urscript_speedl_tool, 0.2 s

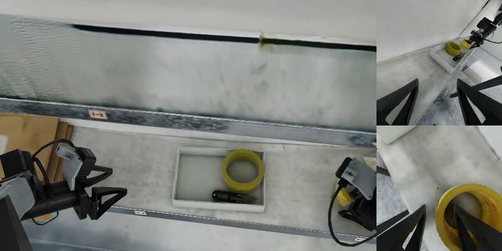R 305 877 332, -41 88 26, 59 4 80, 52. L -195 809 363, 82 39 41, 54 -33 -77, 72. Camera 899, -4 85 52, 100 5 0

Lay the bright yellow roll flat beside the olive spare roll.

speedl(in_tool([0.028, 0.018, 0.009, -0.39, 0.01, 0.59]), a=5) # right
rq_move(119) # right
speedl(in_tool([0.000, 0.000, 0.000, 0.00, 0.00, 0.00]), a=5) # left
rq_move(67) # left
